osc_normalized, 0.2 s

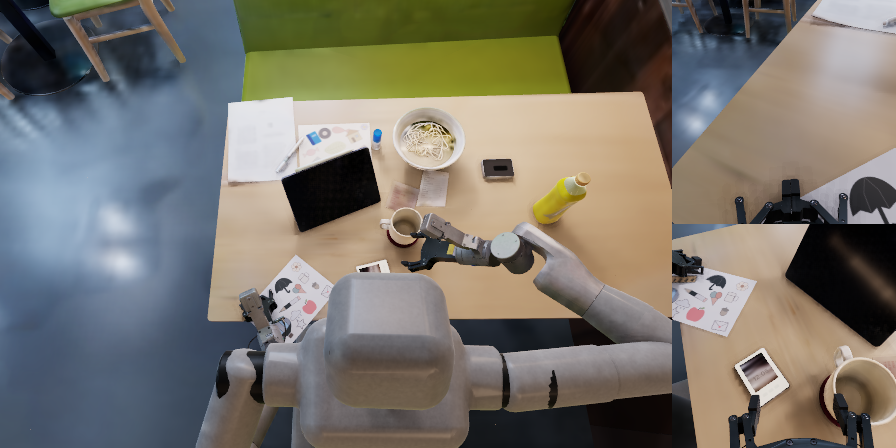R 309 -108 145, 24 70 -67, 95 -32 0, 70. L 216 298 12, 76 39 -51, 46 -89 0, 0. Camera -23 58 1188, 36 2 -93, 1 -100 -2

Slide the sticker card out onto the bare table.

[0.000, 0.000, 0.000, 0.000, 0.000, 0.000, -1.00, -0.002, -0.001, 0.002, 0.000, 0.000, 0.000, 1.00]
